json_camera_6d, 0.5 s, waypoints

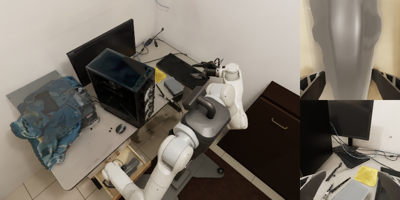R 298 -205 1264, -93 -12 35, 30 -79 53, 82. L -234 554 1280, -1 55 84, 61 67 -43, 64. Camera 1194, 1 -56 -83
{"right": {"position": [0.298, -0.205, 1.264], "rotation": [-0.212, -0.600, -0.771, 0.300, -0.791, 0.533], "gripper": 0.082}, "left": {"position": [-0.234, 0.554, 1.280], "rotation": [0.795, -0.503, 0.340, 0.607, 0.668, -0.431], "gripper": 0.064}}

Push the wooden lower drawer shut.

{"right": {"position": [0.298, -0.205, 1.264], "rotation": [-0.212, -0.600, -0.771, 0.300, -0.791, 0.533], "gripper": 0.082}, "left": {"position": [-0.234, 0.555, 1.282], "rotation": [0.795, -0.504, 0.339, 0.607, 0.665, -0.436], "gripper": 0.075}}
